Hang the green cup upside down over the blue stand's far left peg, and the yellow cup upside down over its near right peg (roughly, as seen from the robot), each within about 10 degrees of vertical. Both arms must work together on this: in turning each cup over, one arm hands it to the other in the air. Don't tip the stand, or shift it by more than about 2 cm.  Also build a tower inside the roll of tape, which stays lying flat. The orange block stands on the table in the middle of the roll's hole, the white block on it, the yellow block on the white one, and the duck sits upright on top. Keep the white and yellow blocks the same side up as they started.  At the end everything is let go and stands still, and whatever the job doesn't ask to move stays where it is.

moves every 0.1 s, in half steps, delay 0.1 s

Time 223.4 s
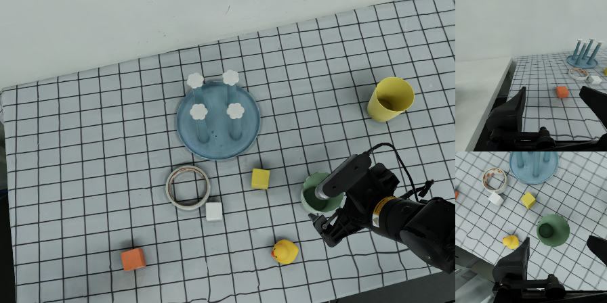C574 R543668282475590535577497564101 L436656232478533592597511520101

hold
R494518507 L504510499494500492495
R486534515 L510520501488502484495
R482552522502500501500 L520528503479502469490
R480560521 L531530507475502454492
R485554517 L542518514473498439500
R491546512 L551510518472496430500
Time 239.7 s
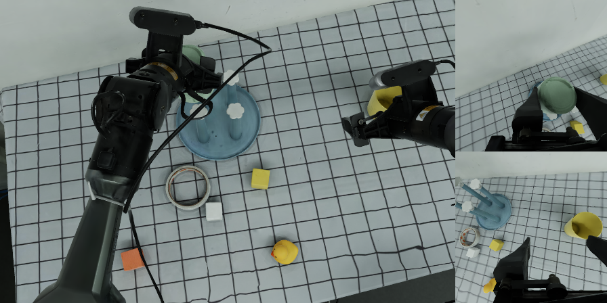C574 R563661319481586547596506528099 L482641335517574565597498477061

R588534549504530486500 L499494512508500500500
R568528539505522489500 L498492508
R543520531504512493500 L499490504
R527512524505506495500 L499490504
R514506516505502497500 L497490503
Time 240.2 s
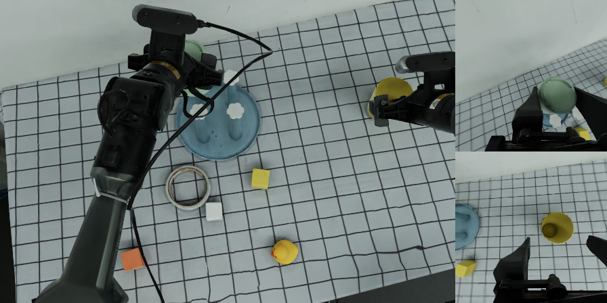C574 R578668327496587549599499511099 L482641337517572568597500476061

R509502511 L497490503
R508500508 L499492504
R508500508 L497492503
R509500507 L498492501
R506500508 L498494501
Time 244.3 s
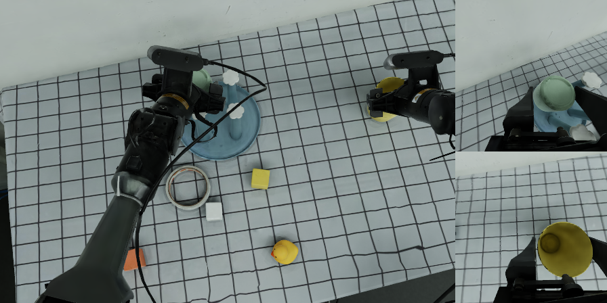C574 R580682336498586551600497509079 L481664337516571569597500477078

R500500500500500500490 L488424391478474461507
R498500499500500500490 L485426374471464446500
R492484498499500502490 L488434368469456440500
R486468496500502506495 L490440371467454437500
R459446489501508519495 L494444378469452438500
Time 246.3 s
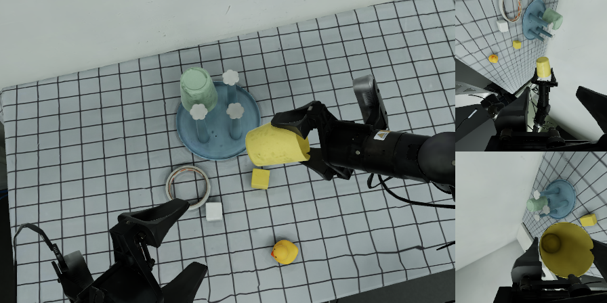C574 R518639299427560532543577454072 L488614262554555563483433572088

R442424380446492545500 L512504501
R454432388450490538500 L506506500
R469446409459490528500 L507506498
R479456426467492522500 L507504498
R488470447477492515500 L507504498
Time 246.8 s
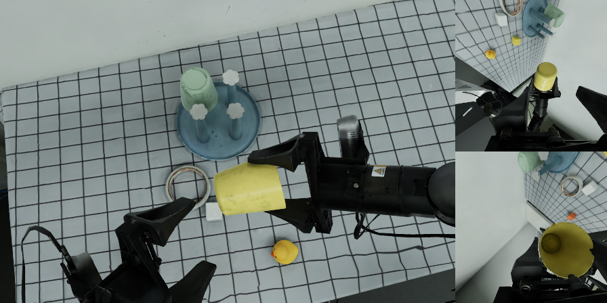C574 R507625278412546513524567430072 L490614262555553564480433572088

R492478461485494510500 L507504498
R495484472490494508500 L504504499
R498488479492496506500 L502504499
R499490481495496505500 L502504501
R500492484496496505500 L502504501
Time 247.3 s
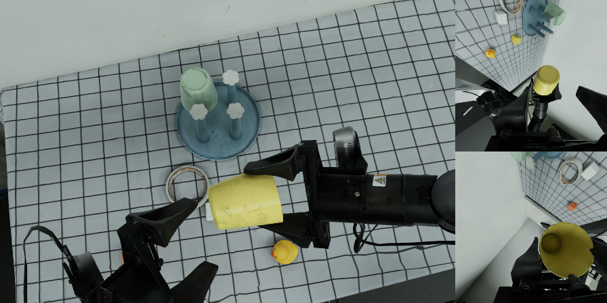C574 R506623275410543510523563426072 L491614262556553564481434572088

R500490484497496503500
R500490484497496503500
R499492487
R500496492
R499498496
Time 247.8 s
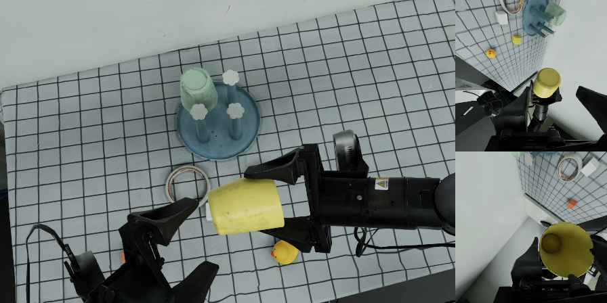C574 R506622273410542508523563426072 L491614262556553564481434572088

hold
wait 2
L508510510
L516520523
L526528534
L530530541
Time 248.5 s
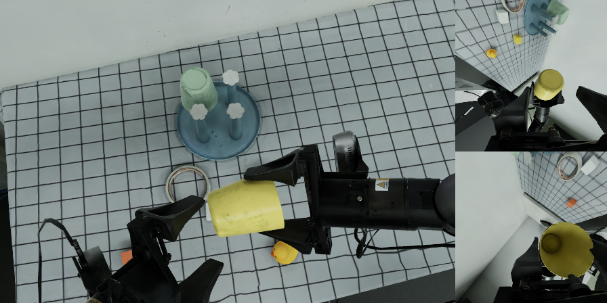C574 R505622273410542507523563426072 L493617264556555562482435574088

L525526538
L521520531502498499500
L511510522
L508504515
L504500509504500499495
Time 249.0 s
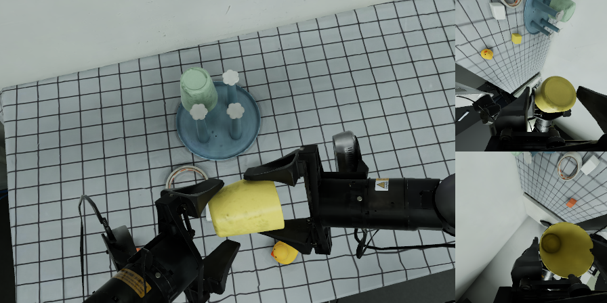C574 R505622273410542507523563426072 L497622269556555562482435574088

L502498507504500499495
L501496504504500499490
L499498504502500499490
L499498504502498499490
L497498503502498499490
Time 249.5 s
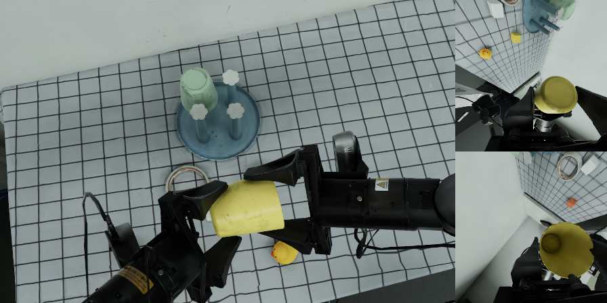C574 R505622273410542507523563426072 L498622270557554562482435573072

L497500503502498501490
L498500501502500501490
L498498501500500500490
L500500500500500500490
R502500501500500500528 L500498500500500500495
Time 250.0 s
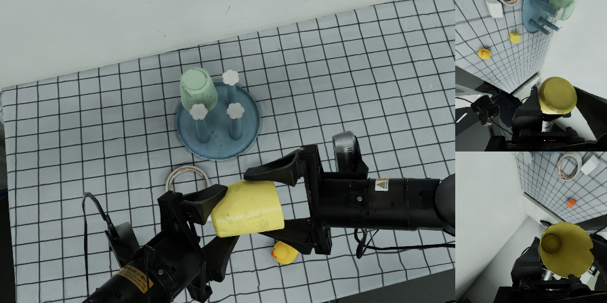C574 R505622273410542507523563425072 L498622270557553563481434573061

R502500501500500500529 L500500500500500500495
R502500501500500500518 L500500500500500500495
L500498500500500500505
R518494501502500499500 L488496497502502507500
R536490504 L477492494505504512500
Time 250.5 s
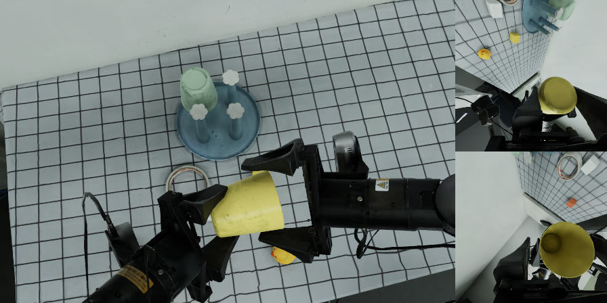C574 R506622273409542507523563426099 L498622270557554563482434573061

R565500514518498488495 L471500509510510530500
R587514522532494480495 L468504525517516544500
R587540532553488467490 L473512546523522558500
R576560540565484460490 L477528562523528567500
R564574545568478454490 L483534570522532570500
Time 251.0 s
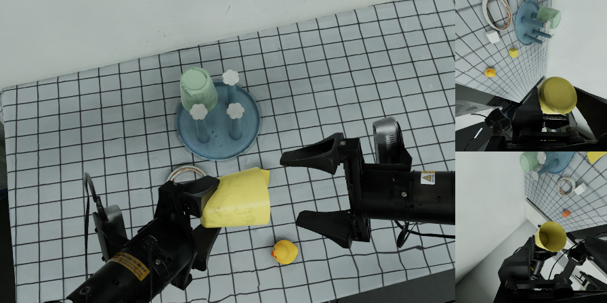C574 R519622277413548513531573439090 L493624275548561563505426568061

R558580547567476452490 L491534572522536572500
R551584547566472450490 L496528574522538572500
R548590553562472447490 L500526577522538570500
R548594551559468444490 L504520578522540570500
R551594549557466443490 L507516579522540570500
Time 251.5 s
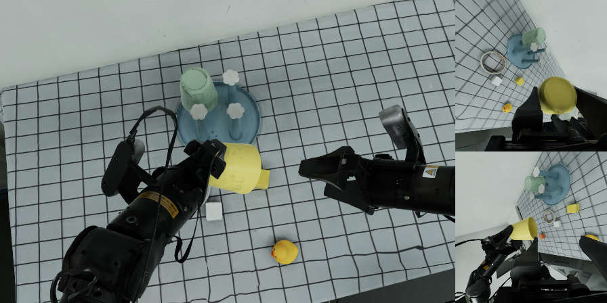C574 R529637284427565522562576482071 L491632291531572562555433550061

R552592543553460442490 L513512580522540572500
R553588540549458441491 L517508581522540572500
R555584536546454440495 L521504582522540570500
R557582532542450439500 L524502585520542570500
R557580526537446440500 L526500580520536564500
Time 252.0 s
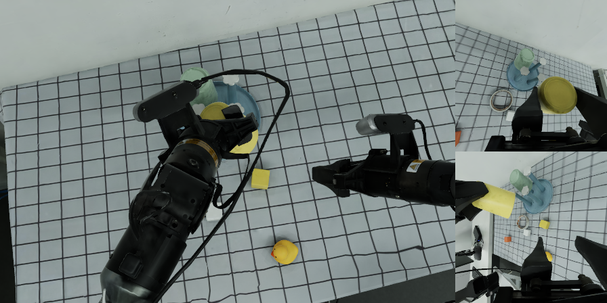C574 R538653290446580528584548526058 L494637308514575565591465520061

R558578522533444441500 L527498569518532557500
R553568519527448447500 L523498554514524545500
R549560518523452452500 L517498542513518535500
R541546515516462463500 L512498526510512524500
R534536513512468470500 L506500516506506514500
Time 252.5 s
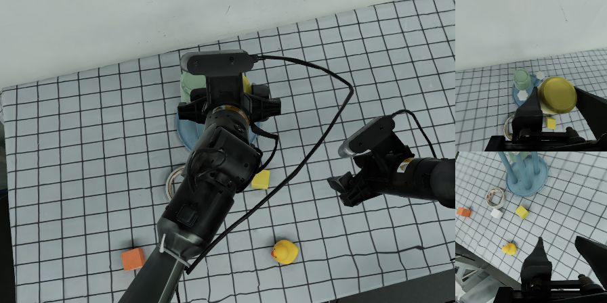C574 R548666292465589528578511561058 L499640321504572570600496499061

R524524511510478480500 L504494507504504507500
R518518511508486486500 L503488505
R514514510505492491500 L503486503
R510512509504496493500 L502486501
R508510508504498495500 L502486501
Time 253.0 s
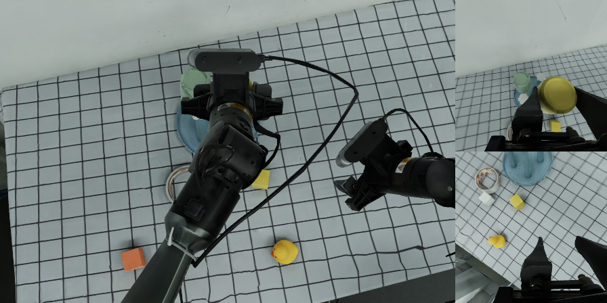C574 R551669293470591527571502571058 L500641323503571570600500496061

R508510508504498495500 L502486501
R506510508 L502488501
R507508506 L500492500
R503504503 L500494500
L500496500
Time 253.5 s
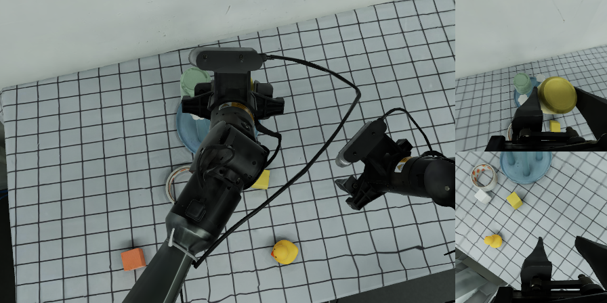C574 R552670294472592528570500571058 L500640323503571571600501496061

L500496500
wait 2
L500514500
L500528500
L502556501
L504574501
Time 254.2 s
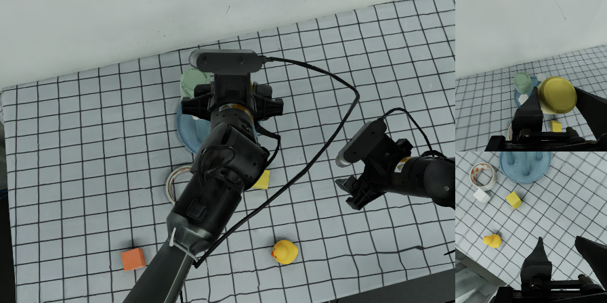C574 R552671294472592529570499571058 L499643323501571571600502496061

L506586502
L507592504
L507586504
L506578502501500496500
L506558502
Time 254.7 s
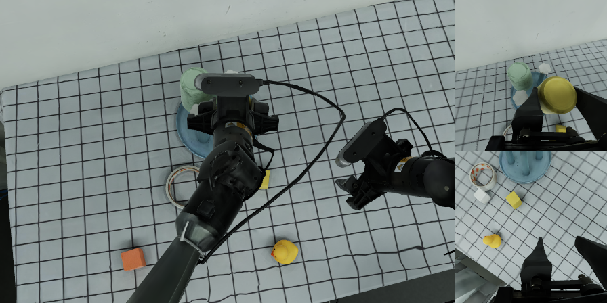C574 R552671294472592529570499571058 L499658323501570571600502496061

L506542502
L504528501
L504522499
L502518499
L503516497
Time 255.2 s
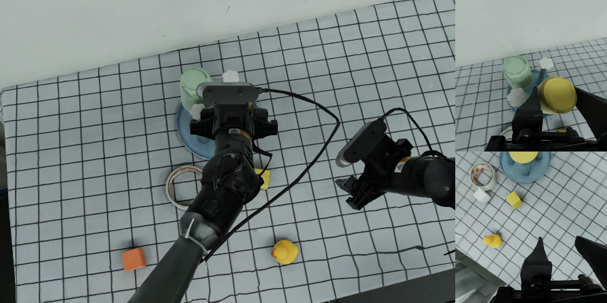C574 R552671294472592529570499571058 L500663323502569572600501497061

L501516496
L501516496
L503516497
L502512499
L501508498
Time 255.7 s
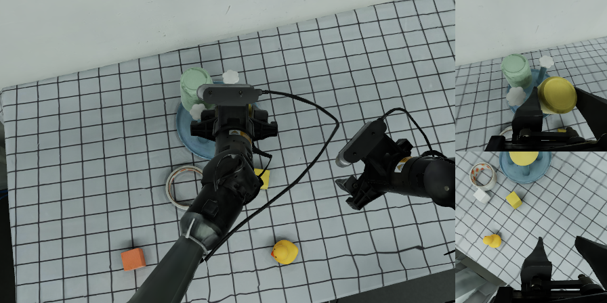C574 R552671294472592529570499571058 L500664323502569572600500496061

hold
hold
hold
L499500502500500500514
L500502500500500500514
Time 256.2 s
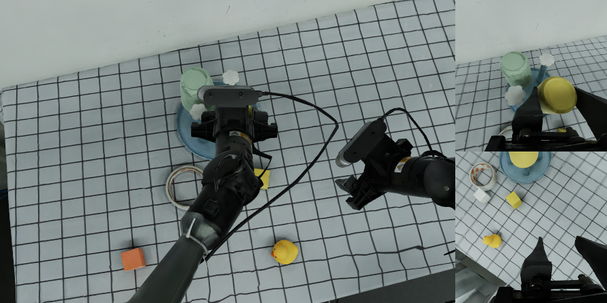C574 R552671294472592529570499571058 L500665323503570572600500496063

L500502500500500500509
hold
L498488491
L495472482498500501500
L481448457493498504495
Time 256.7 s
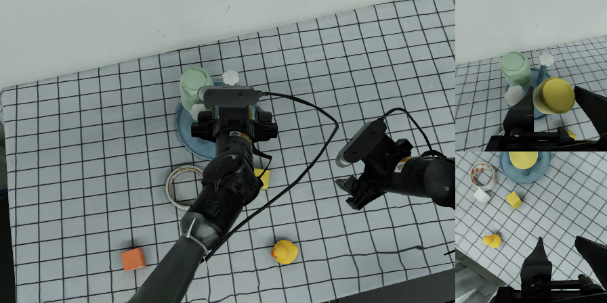C574 R552671294472592529570499571058 L500665322503570571600500496074

L465424439491496504495
L433432413482492503490
L406452397474490503490
L385490390468488504491
L372518390466484503495
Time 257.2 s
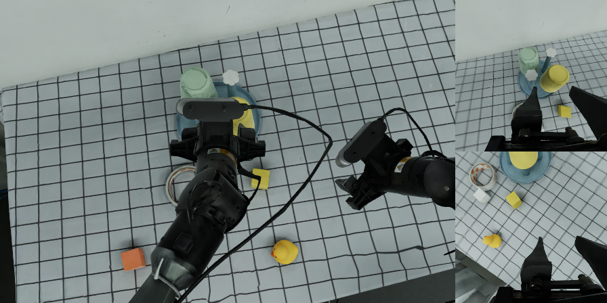C574 R552671294472592529570499571058 L489654305499578563600503499059

L377540390465482501500
L385552390465482499500
L395558384464482494500
L402560382467482493500
L412562374467480491500
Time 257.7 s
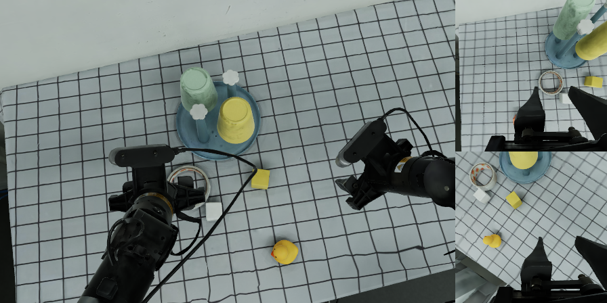C574 R552671294472592529570499571058 L467663285493590544600504509057

L421562373467480491500
L436556385472480490500
L449552397474482489500
L465544422482486491500
L479536442488490492500
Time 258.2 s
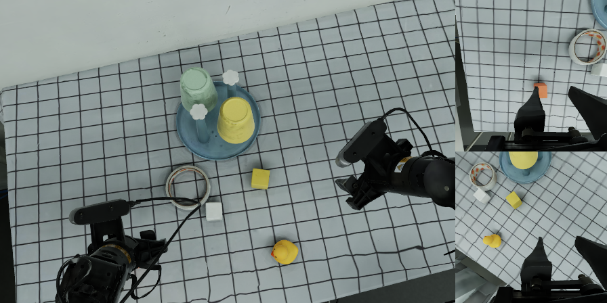C574 R552671294472592529570499571058 L452677258494598520598502522057

L488524470493494494500
L494516486497496495500
L497506495
L499504498
L499502498
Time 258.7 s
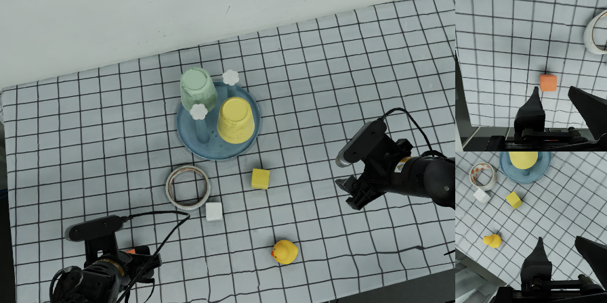C574 R552671294472592529570499571058 L451680255495598518597501523057

L499502496
L499502496
L499502496
hold
hold
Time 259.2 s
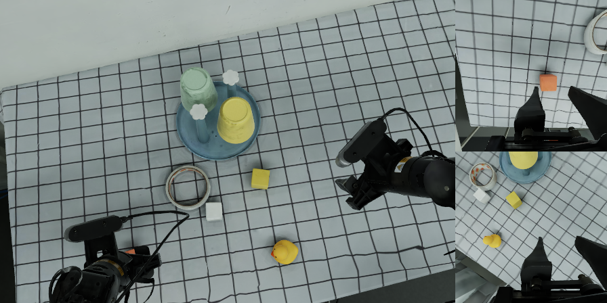C574 R552671294472592529570499571058 L451680255496598518597500524057

hold
hold
hold
L498516501
L497530503
L496546507501498498500
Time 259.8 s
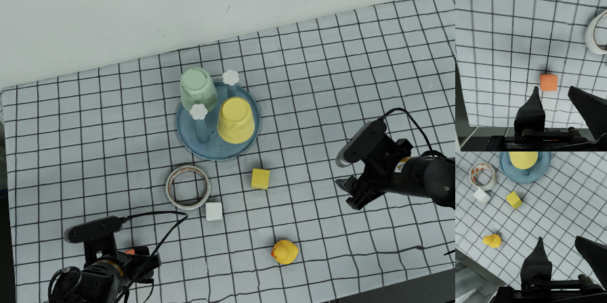C574 R552671294472592529570499571058 L450681255496598518597500524057

L497554510
L497546510
L498538508
L498524506
L499518504
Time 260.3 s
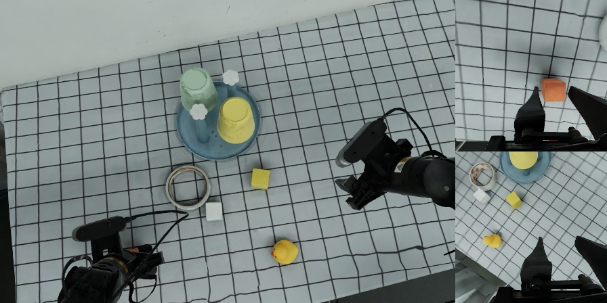C574 R552671294472592529570499571058 L450690256497598518597498525057

L497512503499500502495
L498508501499500502495
L498506501499500502490
L498506499498500501490
L498506499498500501490
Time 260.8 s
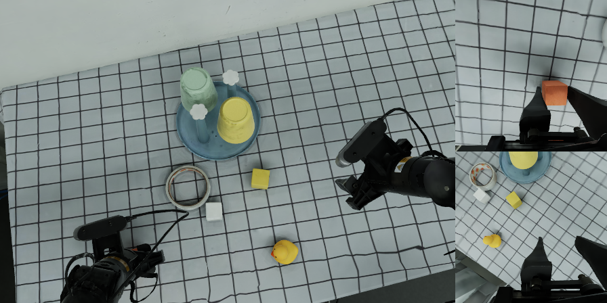C574 R552671294472592529570499571058 L450691256497598518597498526045

L498504499499500502490
L498502501499500502490
L498502501500500500490
L501484504500502500490
L504468507500502500490
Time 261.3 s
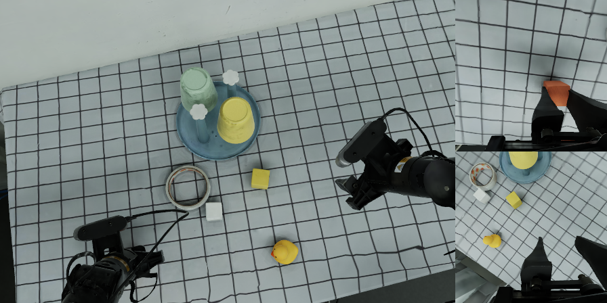C574 R552671294472592529570499571058 L450691256496598518597499526029

L517446529498508499490
L529430552498512499495
L554432581498520499495
L573444597496524499495
L585462604496526499505
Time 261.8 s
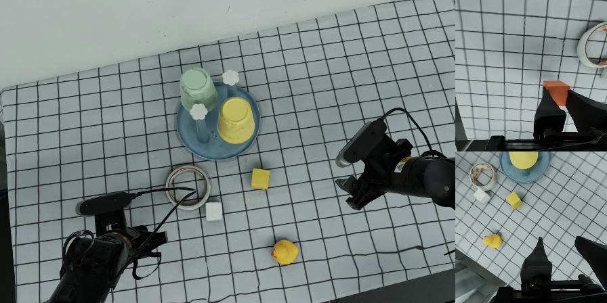C574 R552671294472592529570499571058 L455680269497598518598500517027

L590474603496526499500
L587486590499524498500
L580492578501522498500
L564502555501516498500
L551508541501512498500
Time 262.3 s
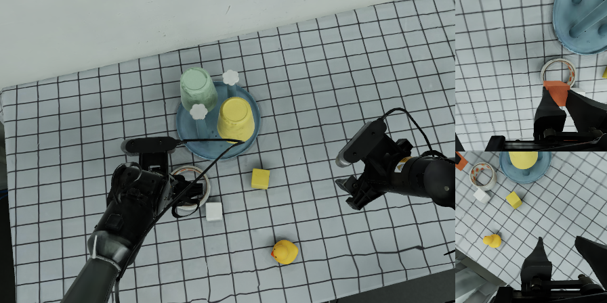C574 R552671294472592529570499571058 L469678288499598518600500503027

L533510522501508498500
L523508508
L516502500
L514496502
L514494502
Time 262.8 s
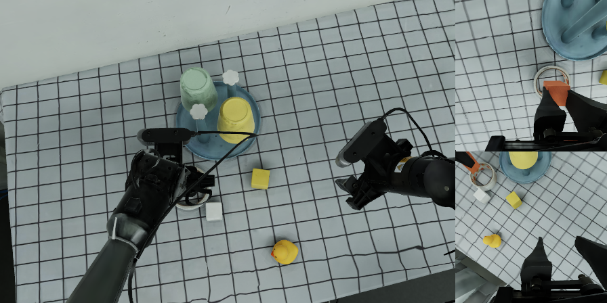C574 R552671294472592529570499571058 L473681292500598517600500500027

L514494502
L514494504
L514494504
L512494503
L508496502
L504496501
hold
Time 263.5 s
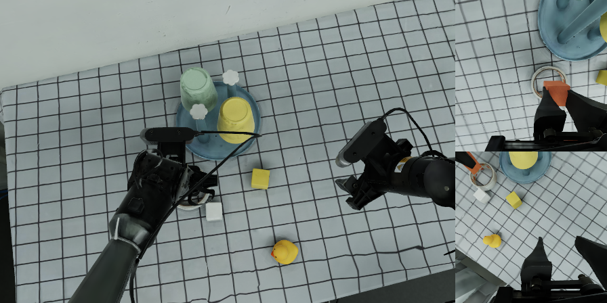C574 R552671294472592529570499571058 L474681292501598518600500499027

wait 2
L502516501
L502532501
L500546500
L499554496
L498548493
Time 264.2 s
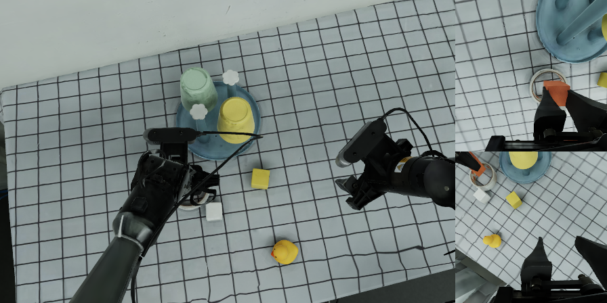C574 R552671294472592529570499571058 L475684293502598520600499498027

L496538493
L496526493
L495518495
L495514495
L496512493
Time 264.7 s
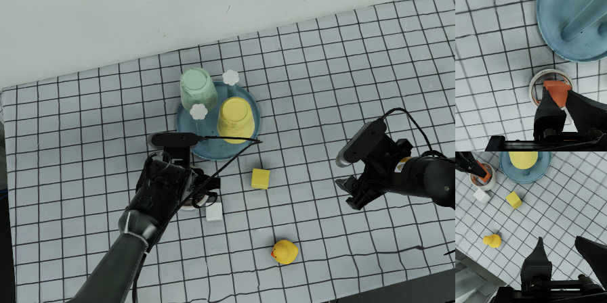C574 R552671294472592529570499571058 L475689293502598519600498498027

L496510493
L496510493
L496510493
L496508493
L497506495
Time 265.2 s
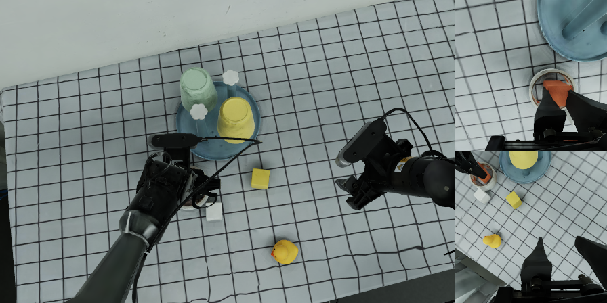C574 R552671294472592529570499571058 L475691292502598518600499499027

hold
hold
hold
L500502500500500500523
L500504500500500500523
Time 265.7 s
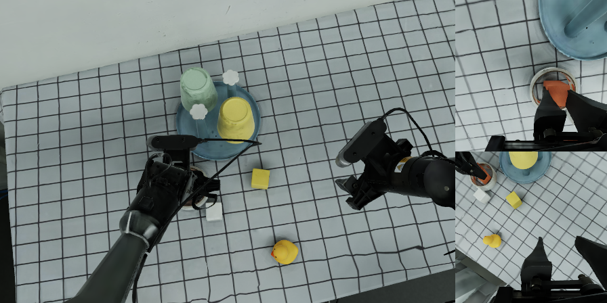C574 R552671294472592529570499571058 L475691292501598518600499499031

L500504500500500500513
hold
L499486498
L499470496
L506442487
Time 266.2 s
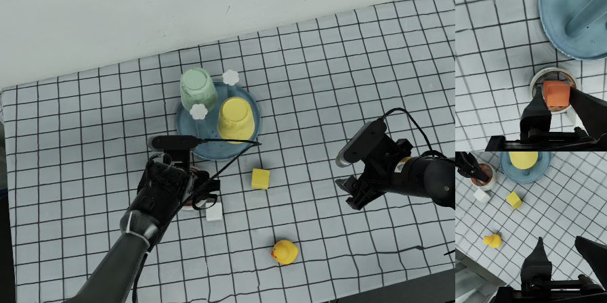C574 R552671294472592529570499571058 L475691292501598518600499499048

L512416480
L535410462501496498506
L557418445501492498506
L565456437501488498500
L562492434500488500500
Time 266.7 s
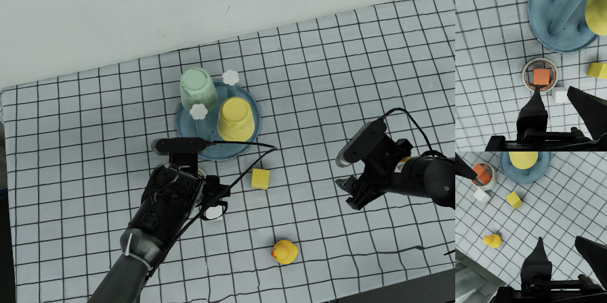C574 R552671294472592529570499571058 L483678284501598518600499501054

L540518451498490499500
L525524470501494498500
L513514491
L506510502
L501502504
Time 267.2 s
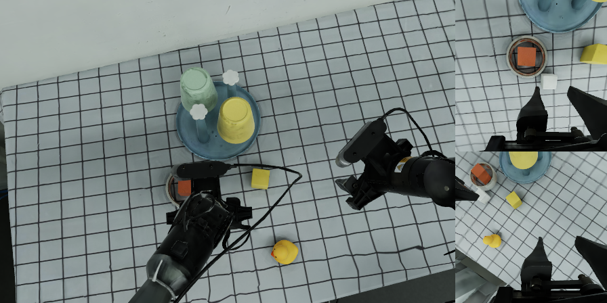C574 R552671294472592529570499571058 L489682277501598517600499505054

hold
hold
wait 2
L497514503
L496530505499504502500
L495544509
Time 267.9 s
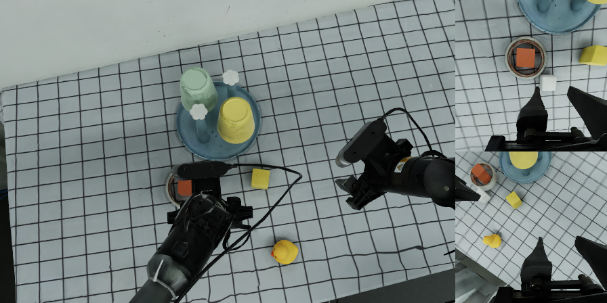C574 R552671294472592529570499571058 L489684278501598518600498505054

L495550511501506502500
L495544511
L495534511
L495522509
L494512507
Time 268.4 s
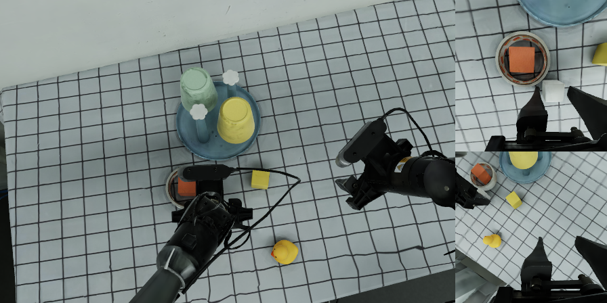C574 R552671294472592529570499571058 L489692279500598518600499502054

R485504502500492500500 L493506504500500500495
R470510502499482502500 L493504504500500500495
R443516505501466502500 L493502504500500500490
R416518510504454507500 L493502502500498500490
R389520511508442510500 L493502502498498499490
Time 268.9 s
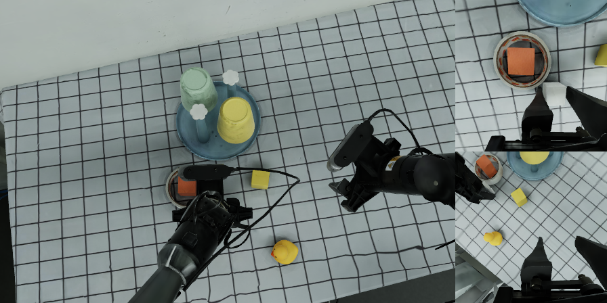C574 R547674293469592524561500579058 L489693279501598519600499502044

R373522511511436513500 L493502502498500499490
R374522507513440514500 L496502501500500500490
R382522505513446514500 L498500501500500500490
R407522506511462513500 L498480501500498500490
R430520506508474510500 L495462503500498500490
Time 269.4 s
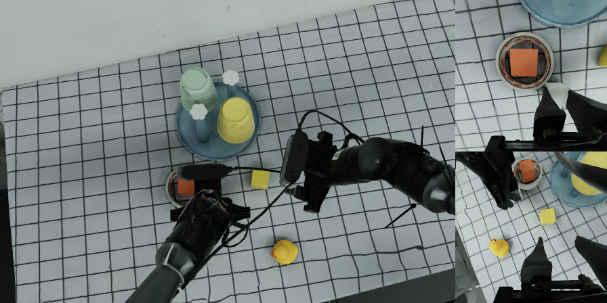C574 R523681294454588511521498598058 L488693280500598519600499502025

R455514506506488508500 L467440516500492500490
R471508507505496505500 L443418532501486498495
R481500507 L403420550502480499495
R488496507 L376430559502478499495
R490494506 L419438553500496500505
